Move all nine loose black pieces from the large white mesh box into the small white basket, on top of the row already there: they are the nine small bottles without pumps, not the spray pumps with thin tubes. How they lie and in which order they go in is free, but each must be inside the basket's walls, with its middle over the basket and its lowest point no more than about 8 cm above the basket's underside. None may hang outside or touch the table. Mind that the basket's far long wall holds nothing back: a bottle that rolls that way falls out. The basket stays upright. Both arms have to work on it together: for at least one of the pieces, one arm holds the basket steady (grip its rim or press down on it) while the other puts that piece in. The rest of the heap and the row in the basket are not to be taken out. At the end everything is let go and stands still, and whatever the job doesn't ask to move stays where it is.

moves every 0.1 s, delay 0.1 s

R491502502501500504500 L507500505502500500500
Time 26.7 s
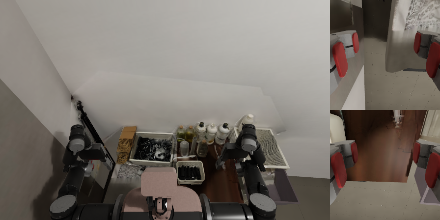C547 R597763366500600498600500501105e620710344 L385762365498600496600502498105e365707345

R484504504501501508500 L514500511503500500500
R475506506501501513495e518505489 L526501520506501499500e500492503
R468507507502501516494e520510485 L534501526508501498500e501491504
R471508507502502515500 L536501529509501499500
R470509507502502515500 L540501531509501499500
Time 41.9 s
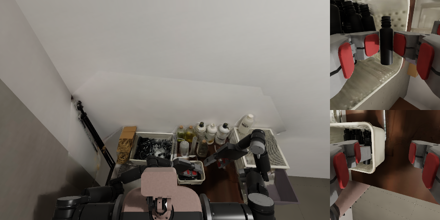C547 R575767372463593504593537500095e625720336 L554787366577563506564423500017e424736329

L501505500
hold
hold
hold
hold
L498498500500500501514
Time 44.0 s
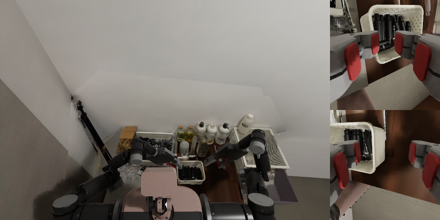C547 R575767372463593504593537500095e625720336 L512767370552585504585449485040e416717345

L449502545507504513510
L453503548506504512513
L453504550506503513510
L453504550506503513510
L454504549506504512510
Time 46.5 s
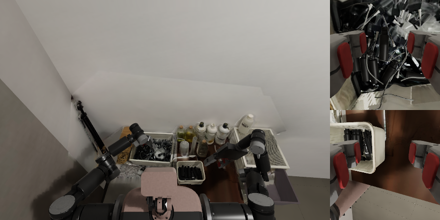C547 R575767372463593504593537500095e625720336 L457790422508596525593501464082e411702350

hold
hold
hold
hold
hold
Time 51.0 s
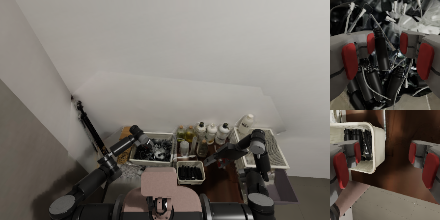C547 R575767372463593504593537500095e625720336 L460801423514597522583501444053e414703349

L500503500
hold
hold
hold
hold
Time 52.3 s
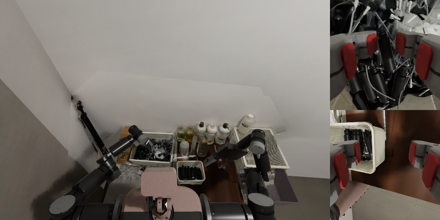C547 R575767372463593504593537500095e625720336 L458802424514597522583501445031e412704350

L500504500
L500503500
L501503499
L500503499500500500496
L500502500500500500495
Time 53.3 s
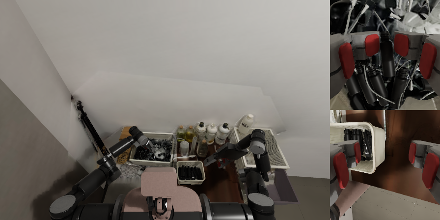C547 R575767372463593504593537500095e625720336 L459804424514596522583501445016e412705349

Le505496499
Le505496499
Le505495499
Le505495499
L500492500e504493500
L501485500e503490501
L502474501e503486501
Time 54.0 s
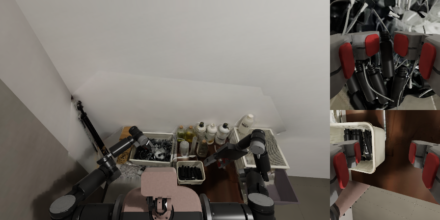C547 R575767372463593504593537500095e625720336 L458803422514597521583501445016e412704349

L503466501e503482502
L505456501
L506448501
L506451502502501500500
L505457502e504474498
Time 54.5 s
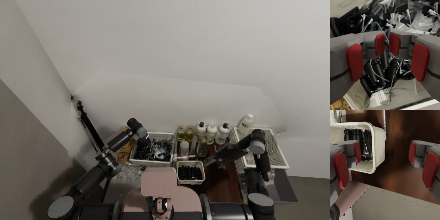C547 R575767372463593504593537500095e625720336 L460782423513597522583501444017e414692350

L503472501
L502482501e500491499
L501492501
L500498500
hold
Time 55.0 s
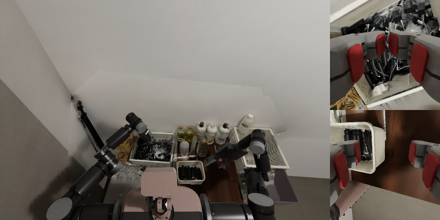C547 R575767372463593504593537500095e625720336 L461770423514596524583502444017e416685349

hold
hold
hold
hold
hold
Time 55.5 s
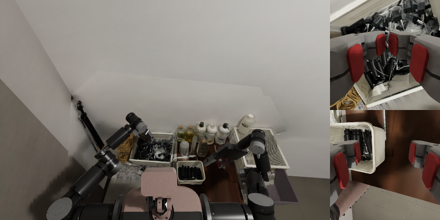C547 R575767372463593504593537500095e625720336 L461770423514596524583502444017e416685349

hold
hold
hold
hold
hold
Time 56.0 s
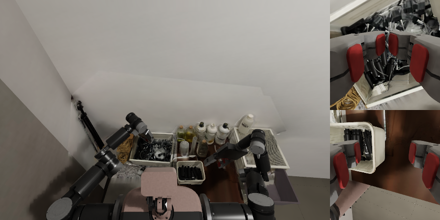C547 R575767372463593504593537500095e625720336 L461770423514596524583502444016e416685349

hold
hold
hold
hold
hold
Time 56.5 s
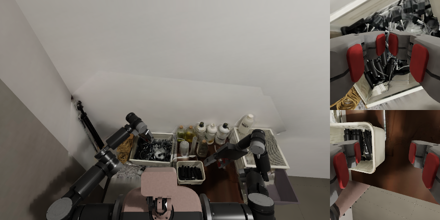C547 R575767372463593504593537500095e625720336 L461770423514596524583502444016e416685349

hold
hold
hold
hold
hold
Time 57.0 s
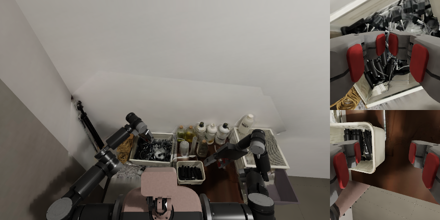C547 R575767372463593504593537500095e625720336 L461770423514596524583502444017e416685349

hold
hold
hold
hold
hold
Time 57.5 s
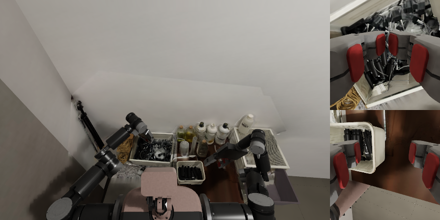C547 R575767372463593504593537500095e625720336 L461770423514596524583502444017e416685349

hold
hold
hold
hold
hold
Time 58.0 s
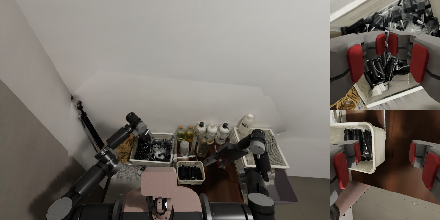C547 R575767372463593504593537500095e625720336 L461770423514596524583502444017e416685349

hold
hold
hold
hold
hold
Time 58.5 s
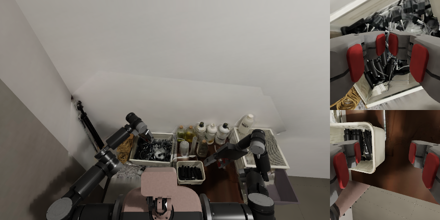C547 R575767372463593504593537500095e625720336 L461770423514596524583502444017e416685349

hold
hold
hold
hold
hold
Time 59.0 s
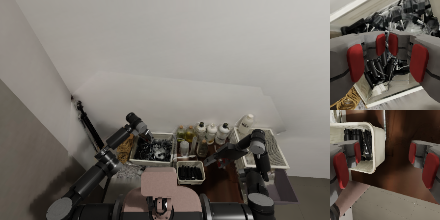C547 R575767372463593504593537500095e625720336 L461770423514596524583502444016e416685349

hold
hold
hold
hold
hold
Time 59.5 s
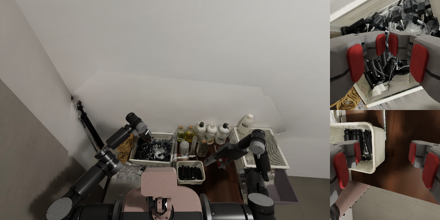C547 R575767372463593504593537500095e625720336 L461770423514596524583502444017e416685349

hold
hold
hold
hold
hold
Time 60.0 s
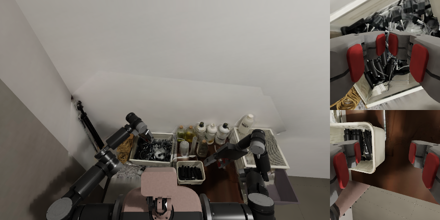C547 R575767372463593504593537500095e625720336 L461770423514596524583502444017e416685349

hold
hold
hold
hold
hold
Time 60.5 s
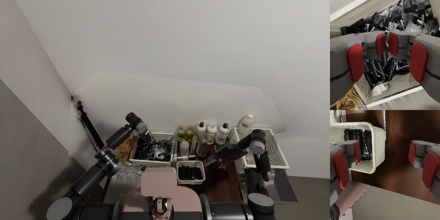C547 R575767372463593504593537500095e625720336 L461770423514596524583502444017e416685349

hold
hold
hold
hold
hold
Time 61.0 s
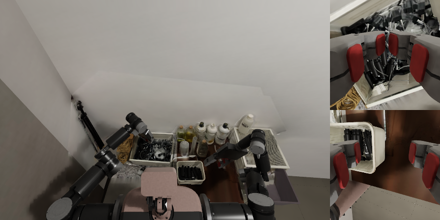C547 R575767372463593504593537500095e625720336 L461770423514596524583502444017e416685349

hold
hold
hold
hold
hold
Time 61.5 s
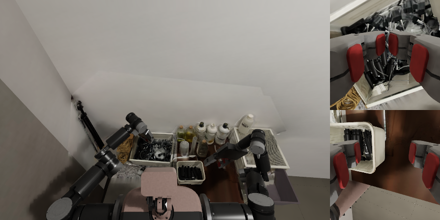C547 R575767372463593504593537500095e625720336 L461770423514596524583502444017e416685349

hold
hold
hold
hold
hold
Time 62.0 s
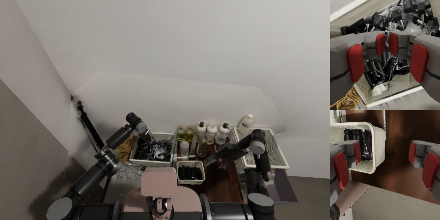C547 R575767372463593504593537500095e625720336 L461770423514596524583502444017e416685349

hold
hold
hold
hold
hold
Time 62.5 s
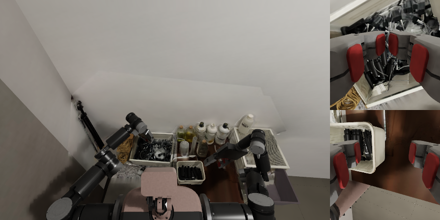C547 R575767372463593504593537500095e625720336 L461770423514596524583502444017e416685349

hold
hold
hold
hold
hold
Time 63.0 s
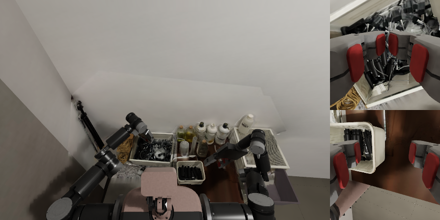C547 R575767372463593504593537500095e625720336 L461770423514596524583502444017e416685349

hold
hold
L495500501499487498511
L490500501499474496512
L489502500499472496511
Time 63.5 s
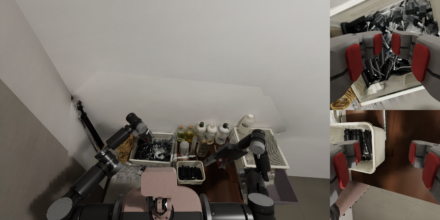C547 R575767372463593504593537500095e625720336 L460770423513596524590499456023e416686349

L489503500498472496512
L489502500498472497512
L489501500499472497512
L490502500499471496511
L490503501499471496512
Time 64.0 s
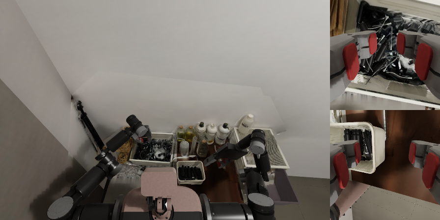C547 R575767372463593504593537500095e625720336 L453771424505596527599492511047e415691350

L491503500498472497511
L492504500498472497511
L492503501499473497510e505488498
L492505500499475497510e505487497
L489513502501487498500e490516505
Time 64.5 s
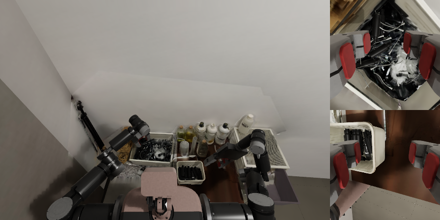C547 R575767372463593504593537500095e625720336 L449775423498597524579487560068e419688348

L488521502
L486532499e480536506
L491533500
L494527500501500500506
L496519500
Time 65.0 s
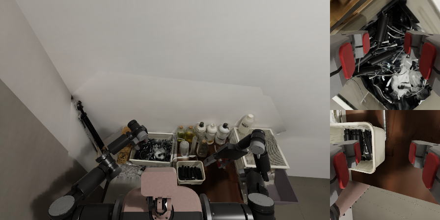C547 R575767372463593504593537500095e625720336 L445785424498597525575485565070e413699350

L498509500
L499502499
hold
hold
hold
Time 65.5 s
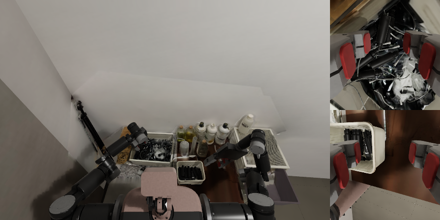C547 R575767372463593504593537500095e625720336 L444789424498596526575484565067e411704350

hold
hold
hold
hold
hold
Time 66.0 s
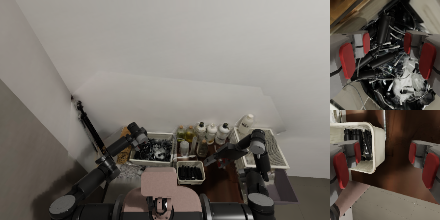C547 R575767372463593504593537500095e625720336 L444789424498596526575484565070e411704350

hold
hold
L500500500500500500505
hold
hold
